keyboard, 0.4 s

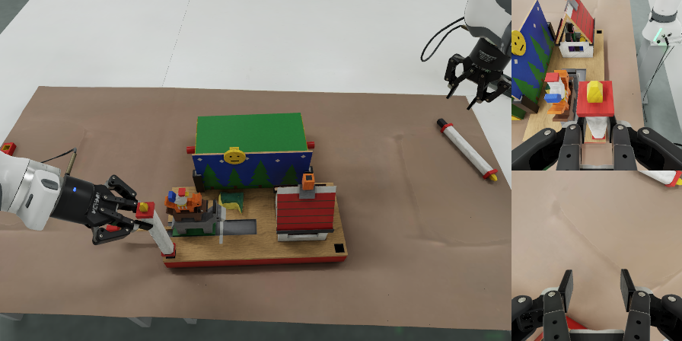R 509 563 609, 0 100 -1, 67 -1 -74, 51. L -216 586 293, 74 67 6, 5 3 -100, 27. Camera 827, 0 82 57, 100 0 0

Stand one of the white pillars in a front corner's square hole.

L> f9 x26
